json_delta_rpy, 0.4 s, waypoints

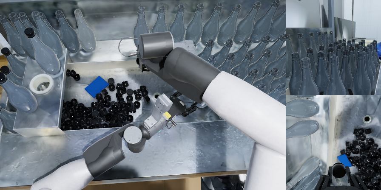R 586 -23 271, 44 15 -88, -89 -7 -45, 28. L 485 -196 165, 58 -81 -10, -81 -58 1, 55. Camera 101 0 983, 44 -3 -90, -7 -100 0

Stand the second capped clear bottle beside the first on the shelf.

{"right": {"position": {"x": 2.0, "y": 3.4, "z": 6.4}, "rotation": {"roll": -0.7, "pitch": -0.8, "yaw": 1.1}, "grip": 0.00}, "left": {"position": {"x": 0.4, "y": -6.5, "z": -2.1}, "rotation": {"roll": 0.1, "pitch": -0.1, "yaw": 0.0}}}
